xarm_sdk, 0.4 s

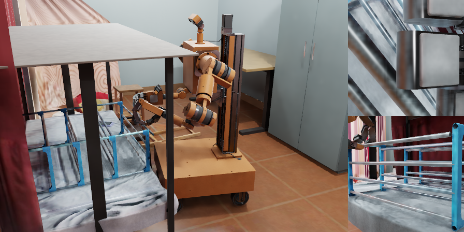R 321 -323 216, -5 99 12, -59 -12 80, 114, tips -130 -31 147, -226 -161 109, -204 -194 105, -175 -219 94. L 450 260 227, 35 10 -93, 86 37 37, 0, tips -140 69 118, -121 91 112, -67 84 91, -45 108 82. Base. Camera 585 2128 964, -17 -92 -34, -98 18 0
right.set_servo_cartesian([320.6, -322.8, 216.2, 81.7, 36.3, 177.9])
right.set_gripper_position(850)
right.move_thumb(-130.4, -30.8, 146.5)
right.move_index(-225.6, -161.3, 109.3)
right.move_middle(-203.8, -194.2, 105.2)
right.move_ring(-174.6, -219.3, 93.9)
left.set_servo_cartesian([450.0, 260.2, 227.0, 158.5, 2.3, 112.3])
left.set_gripper_position(0)
left.move_thumb(-140.4, 68.6, 117.8)
left.move_index(-120.7, 91.4, 111.6)
left.move_middle(-67.3, 84.4, 91.3)
left.move_ring(-44.9, 108.0, 82.1)
base.move(0.0, 0.0, 0.0)

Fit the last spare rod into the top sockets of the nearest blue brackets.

right.set_servo_cartesian([320.6, -322.9, 216.3, 81.7, 36.3, 177.9])
right.set_gripper_position(847)
right.move_thumb(-131.2, -31.4, 146.0)
right.move_index(-224.9, -160.8, 109.7)
right.move_middle(-203.4, -194.0, 105.3)
right.move_ring(-174.0, -218.9, 94.2)
left.set_servo_cartesian([452.4, 256.6, 226.8, 158.4, 2.2, 112.2])
left.move_thumb(-140.5, 68.9, 117.5)
left.move_index(-121.0, 91.8, 112.1)
left.move_middle(-67.2, 84.1, 90.6)
left.move_ring(-44.9, 108.0, 82.0)
